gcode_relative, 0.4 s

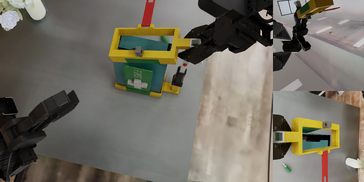R 473 -69 324, 16 48 -86, 95 -31 1, 21. L 372 203 368, 30 -81 50, -25 44 86, 26. Camera 197 81 901, 31 -4 -95, -12 -99 0

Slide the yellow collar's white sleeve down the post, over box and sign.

T1 G91 G1 X2.8 Y-7.0 Z-28.4 A-1.9 B0.9 C-0.4 S7.2
T2 G91 G1 X-0.5 Y-0.5 Z0.0 A0.0 B0.2 C-0.2 S26.0
